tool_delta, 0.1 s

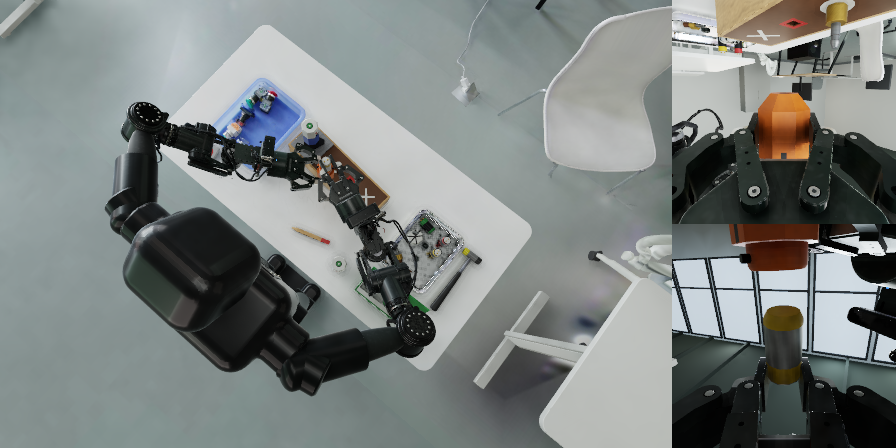R -21 1010 348, -47 -11 88, -88 -4 -48, 25. L -30 1128 359, 97 24 -8, 8 0 100, 49. Camera 1316, 0 98 18, 100 0 0

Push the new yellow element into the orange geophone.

R510499502501496499475 L500500500500500500456
